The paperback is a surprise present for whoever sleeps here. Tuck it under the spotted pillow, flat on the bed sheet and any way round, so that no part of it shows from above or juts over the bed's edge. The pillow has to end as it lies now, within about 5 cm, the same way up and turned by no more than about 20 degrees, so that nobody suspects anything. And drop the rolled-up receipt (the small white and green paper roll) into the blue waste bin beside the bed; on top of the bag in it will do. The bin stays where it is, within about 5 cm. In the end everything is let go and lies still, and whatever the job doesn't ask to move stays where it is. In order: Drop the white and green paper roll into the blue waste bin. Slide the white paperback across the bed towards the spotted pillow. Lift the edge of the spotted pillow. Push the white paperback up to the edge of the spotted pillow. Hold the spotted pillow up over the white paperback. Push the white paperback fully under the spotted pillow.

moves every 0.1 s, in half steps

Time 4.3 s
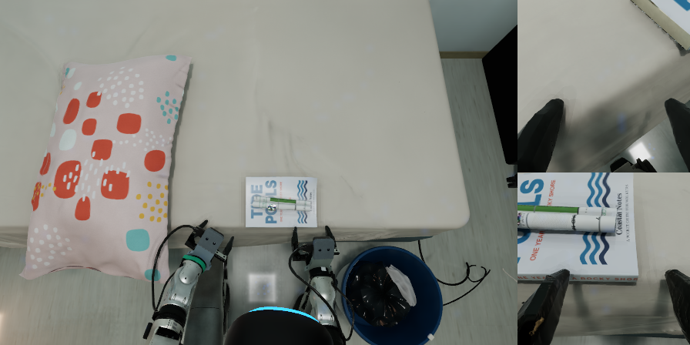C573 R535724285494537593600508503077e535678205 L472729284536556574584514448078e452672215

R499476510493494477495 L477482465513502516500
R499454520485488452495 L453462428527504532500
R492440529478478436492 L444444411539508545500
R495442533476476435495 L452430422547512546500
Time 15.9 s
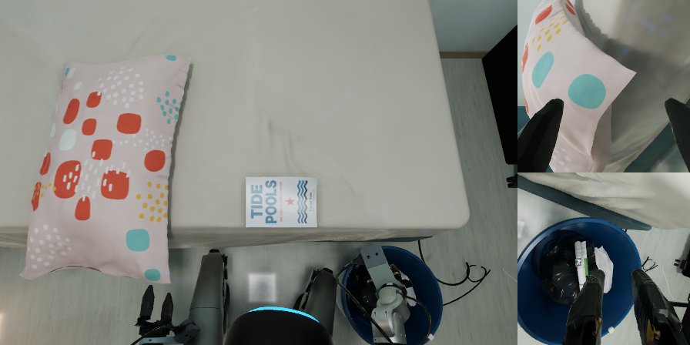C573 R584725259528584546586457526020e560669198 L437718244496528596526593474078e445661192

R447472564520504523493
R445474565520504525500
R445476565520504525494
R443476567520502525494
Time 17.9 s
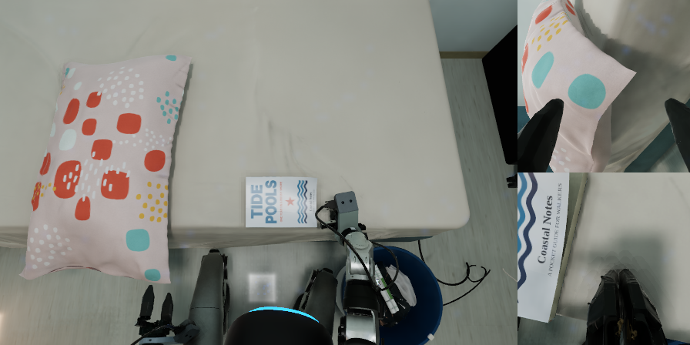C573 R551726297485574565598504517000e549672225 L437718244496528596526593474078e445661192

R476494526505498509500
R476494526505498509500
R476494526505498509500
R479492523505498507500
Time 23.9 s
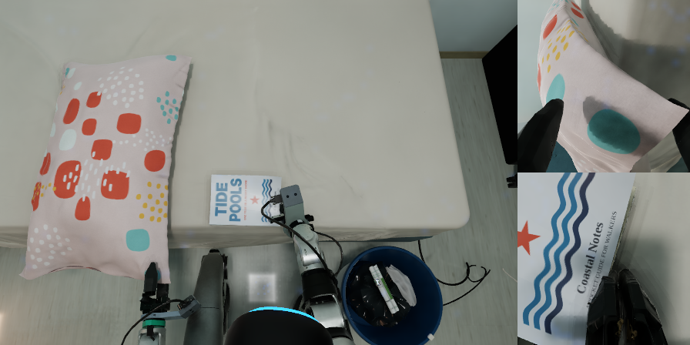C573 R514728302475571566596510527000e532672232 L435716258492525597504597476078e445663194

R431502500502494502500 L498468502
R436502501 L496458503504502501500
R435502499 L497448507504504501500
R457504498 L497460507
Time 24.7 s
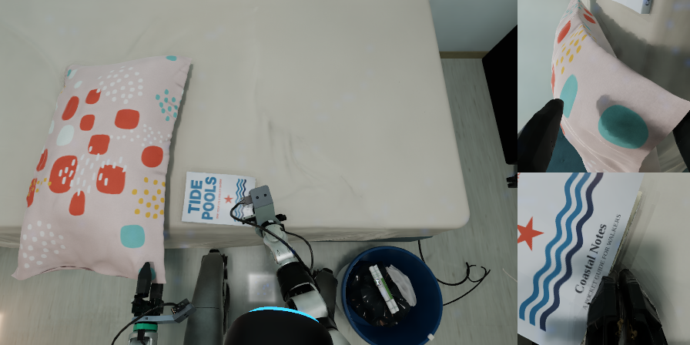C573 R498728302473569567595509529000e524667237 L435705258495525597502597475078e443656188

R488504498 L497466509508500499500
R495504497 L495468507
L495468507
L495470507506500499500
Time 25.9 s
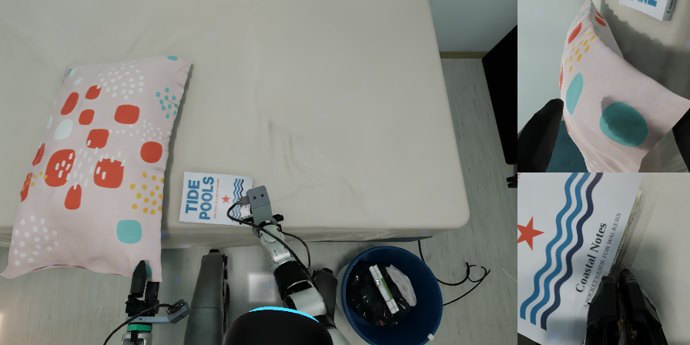C573 R496728302473569567595510529000e523666238 L435698258497522597502597478078e442652185

L498492502
L498496502
hold
hold
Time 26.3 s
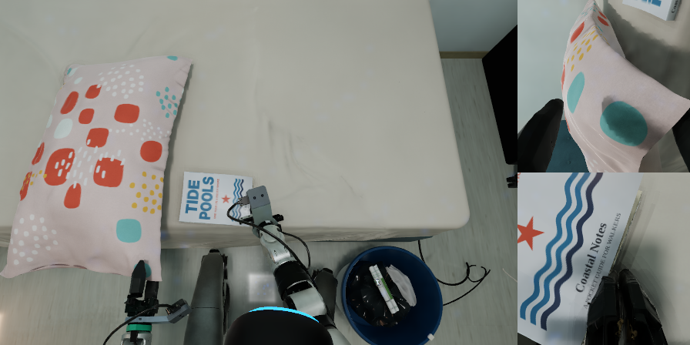C573 R496728302473569567595510529000e523667237 L434697259497521598502598479078e442652185

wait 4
R527488490
R550474481
R560460483
R575456491507506493518 L513500506
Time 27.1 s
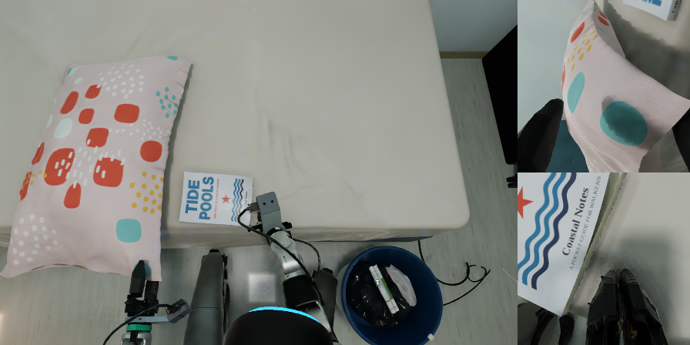C573 R502728296471573562595513528002e526673227 L434697259497521598502598479078e442652185

R578450496515514494518 L524500513500502500500
R579442498521518495513 L537500519500506500500
R554446512522514497500 L532500513498506500500
R555444514522514497521 L532502513498506500500
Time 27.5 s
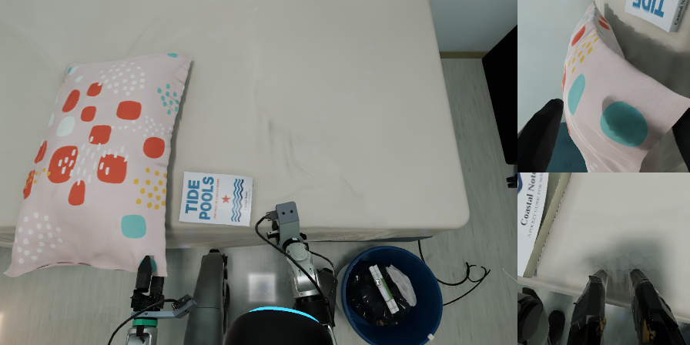C573 R514725290479572566597511520021e530677217 L438697261498521598502598479078e443654186

R565448504522518497521 L537502515
R580448494521522495512 L541502518500506500500
R562450507522516497500 L534500513500506500500
R562448507521516495520 L534500513500508500500
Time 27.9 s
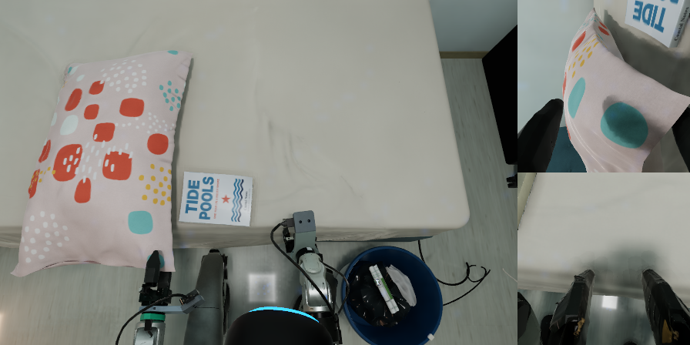C573 R524722286487570570599509510042e532678210 L442697264499521598502598479078e444656186

R571450500521518495520 L537502517500508500500
R578448493521522495512 L541500520500508500500
R561452503519516495500 L535500515
R553454506519514495520 L530500512
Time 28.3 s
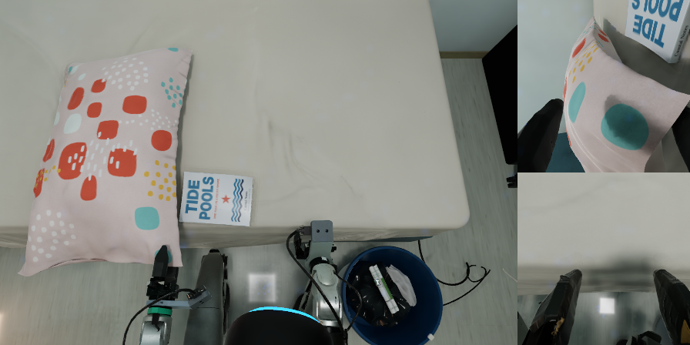C573 R534719282495567574600507500062e533677204 L447697267502521598501598479078e445657187

R549458505518512495520 L530500512
R549458503518512495511 L528500512500506500500
R544458508518510495500 L526498510500506500500
R536460511518508495500 L523498507
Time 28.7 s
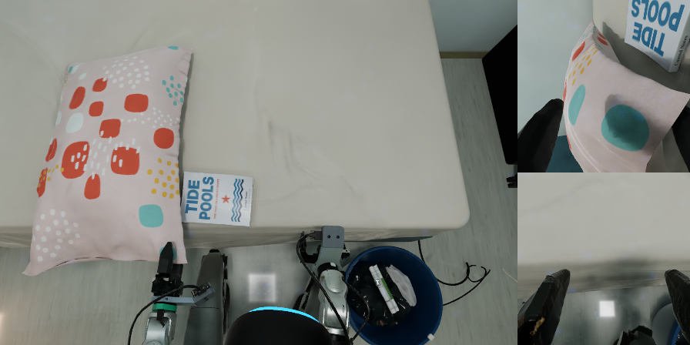C573 R540717279499566575600508494077e534677201 L449697269503521598501598479078e446659188

R532464511516506496500 L521498507
R528464512515506494500 L521498507
R528466510515506494500 L521498507
R526466510515506494500 L521498505
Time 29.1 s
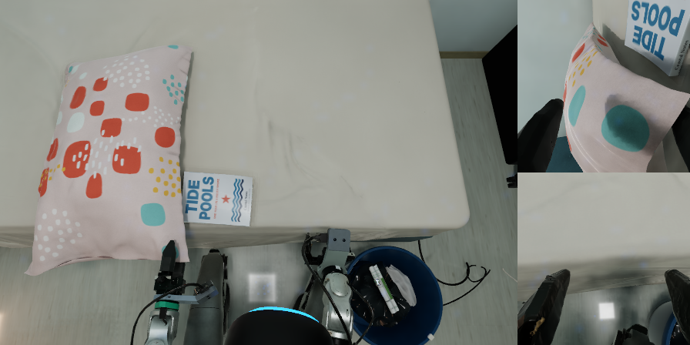C573 R543716278501565576599507492077e534677200 L450697269503522598501598478078e446659189

R526466512515506494500 L521498505500506498500
R522466515513504494500 L519498503
R518468515513502494500 L517498504
R514470514511502494500 L514498502
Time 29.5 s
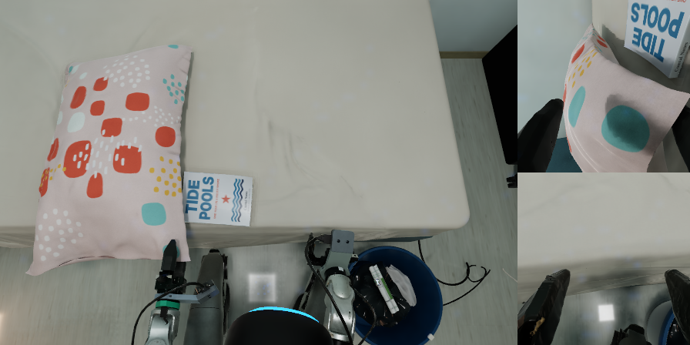C573 R545715278503564577599507490077e534677199 L451697270503522598500598478078e446660189

R512472514511502494500 L514498502
R511472517511500494500 L514498502
R511474517511500494500 L514498502
R508478513510500497500 L512498500
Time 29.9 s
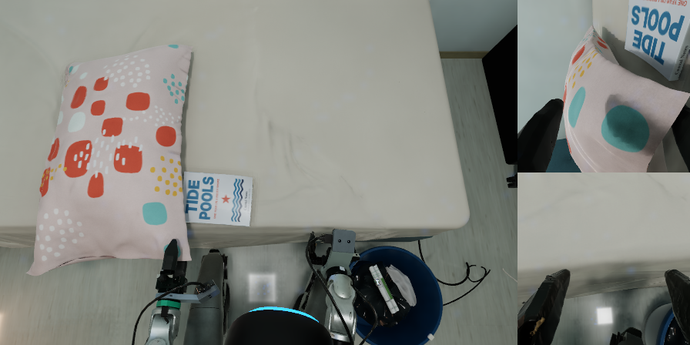C573 R545713279504562578599506490077e534677199 L452697270504522598501598478078e446660189

R505484509508502497500 L508498501
R503490506 L506500499
R503496504
hold
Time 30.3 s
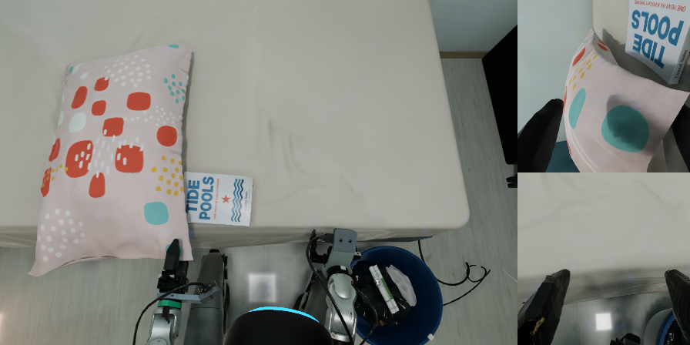C573 R546712280505560580599506490077e534677199 L453697270505522598501598478078e446660189

hold
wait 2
L523500517500502500500
L547500533500506500500
L562500547500508502500
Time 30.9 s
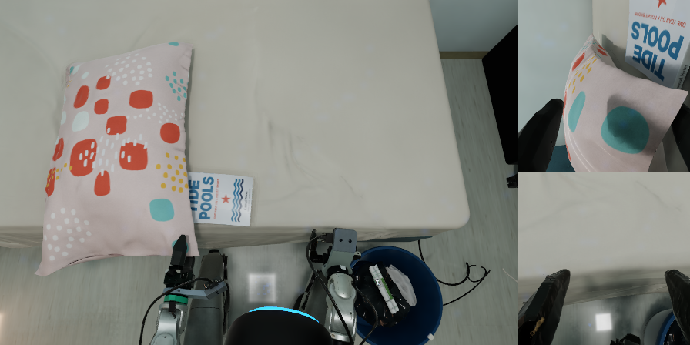C573 R546712280505560580599506490077e534677199 L458697274508522597501598478078e448662191

L564500549500508502500
L562502547500508502500
L562504547498508502500
L560506548498508502500
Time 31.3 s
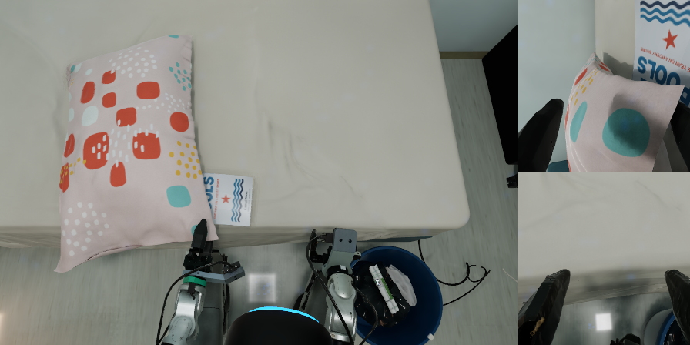C573 R546712280505560580599506490077e534677199 L469697283513521597500598479078e452668198

L558506548498508502500
L535506529
L520520513
L511534504
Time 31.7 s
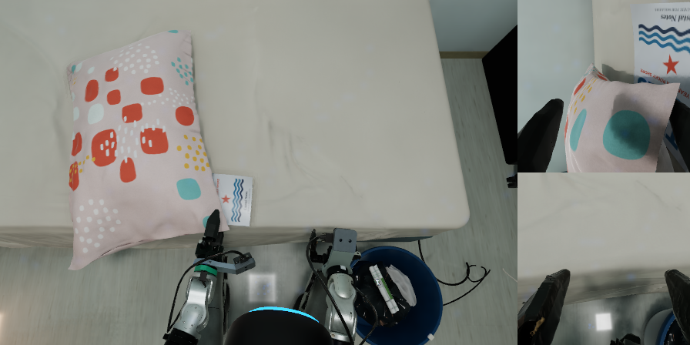C573 R546712280505560580599506490077e534677199 L475699287516522596498597478078e454671204

L509540505498502500500
L507538503
L506534501
L502530498
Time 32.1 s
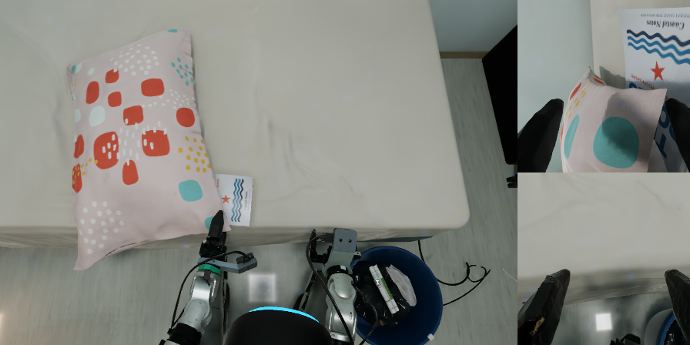C573 R546712280505560580599506490077e534677199 L476704288517521596496598479078e456672206

L500526498
L500522498
L502524500
L502524500
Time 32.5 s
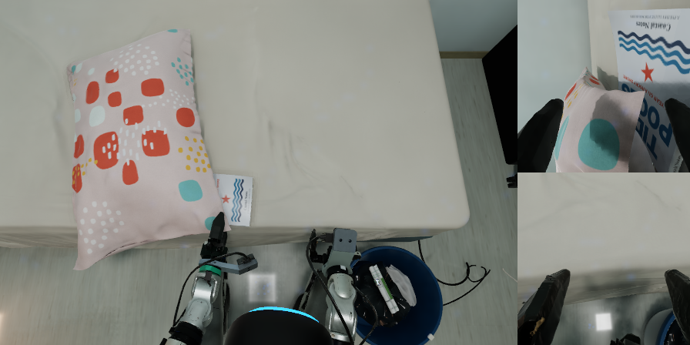C573 R546712280505560580599506490077e534677199 L477707287517521596497598479078e456672207

L500524500
L500524498
L500518500
L500512500
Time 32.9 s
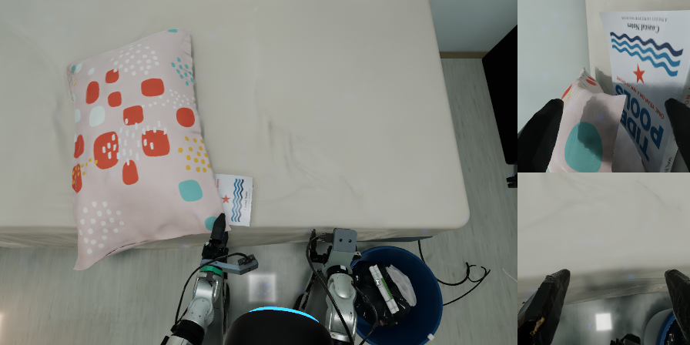C573 R546712280505560580599506490077e534677199 L477710287517521596497598479078e457673209

L498506500
L498506500
L498506500
L498506500
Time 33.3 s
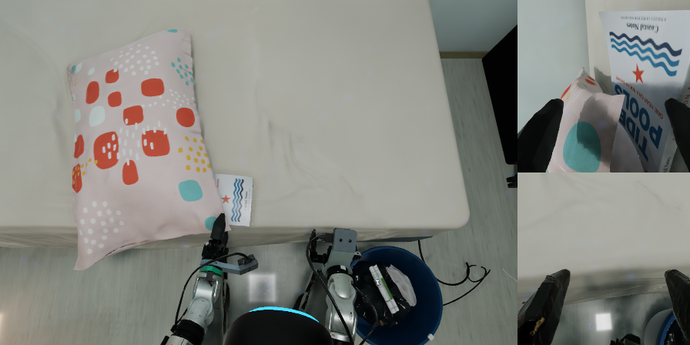C573 R546712280505560580599506490077e534677199 L477710287517522596497598479078e457673209

L500504502
hold
hold
hold
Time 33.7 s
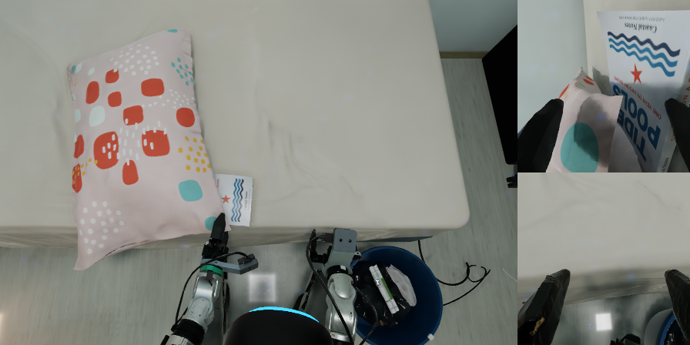C573 R546712280505560580599506490077e534677199 L477711287517523596497597478078e457673209

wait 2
L527490488489522494495
L551482476480544485495
L574474481468550478483
L581476490461542480485
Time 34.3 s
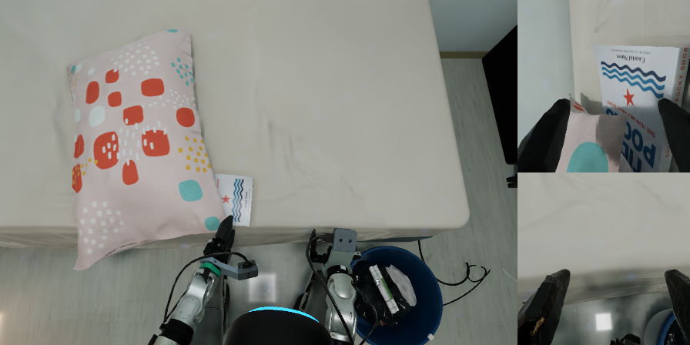C573 R546712280505560580599506490077e534677199 L484709285537534586498593464064e452672210

L576484511450522487465
L569490528441506497472
L560502540434496502460
L552510539430494504474
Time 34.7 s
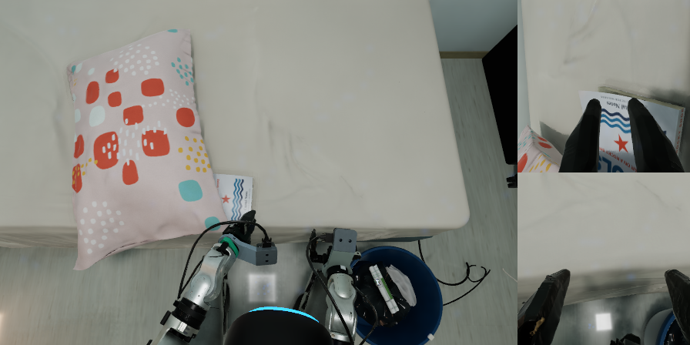C573 R546712280505560580599506490077e534677199 L498707291543560568498576435014e457673220

L532532538440486507480
L515550536453476509493
L499570535466468513500
L490576540474466516500
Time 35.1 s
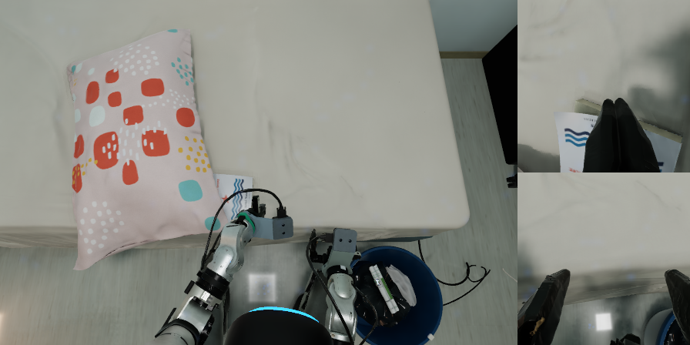C573 R546712280505560580599506490077e534677199 L503713297535576555504557418000e467672232

L484580541478464517500
L484582543478464517500
L485558522483476511500
L484538498487488506500
